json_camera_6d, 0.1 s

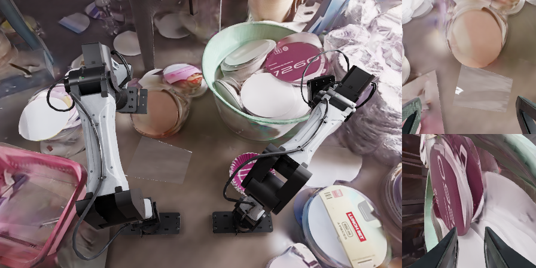R 351 -151 777, 2 -46 89, 26 86 44, 29. L -216 -85 715, 0 5 100, 100 2 0, 98. Camera 884, 0 -50 -86
{"right": {"position": [0.351, -0.151, 0.777], "rotation": [0.966, -0.218, -0.138, 0.257, 0.860, 0.440], "gripper": 0.029}, "left": {"position": [-0.216, -0.085, 0.715], "rotation": [0.015, -0.999, 0.050, 1.000, 0.015, -0.001], "gripper": 0.098}}

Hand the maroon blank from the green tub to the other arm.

{"right": {"position": [0.348, -0.155, 0.783], "rotation": [0.981, -0.156, -0.119, 0.194, 0.865, 0.463], "gripper": 0.028}, "left": {"position": [-0.216, -0.085, 0.715], "rotation": [0.015, -0.999, 0.050, 1.000, 0.015, -0.001], "gripper": 0.098}}
